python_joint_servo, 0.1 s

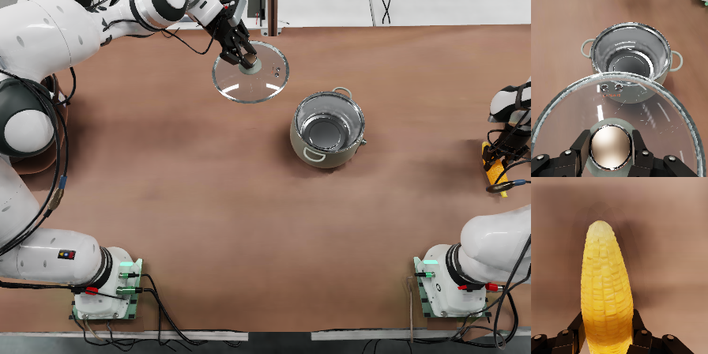R joints -17 20 -11 -135 -11 132 -21, 331 -760 29, -41 -2 -91, 3 -100 0, 48. L joints -6 24 -28 -91 -25 121 86, 562 77 322, -14 -56 -82, -97 25 0, 46. Camera -96 20 1060, 36 2 -93, 0 -100 -2
right.servo_j([-0.300, 0.342, -0.193, -2.351, -0.194, 2.301, -0.364])
right.gripper.move(0.048)
left.servo_j([-0.102, 0.417, -0.489, -1.584, -0.442, 2.104, 1.496])
left.gripper.move(0.046)

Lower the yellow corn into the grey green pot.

right.servo_j([-0.298, 0.157, -0.197, -2.398, -0.192, 2.203, -0.365])
right.gripper.move(0.008)
left.gripper.move(0.006)
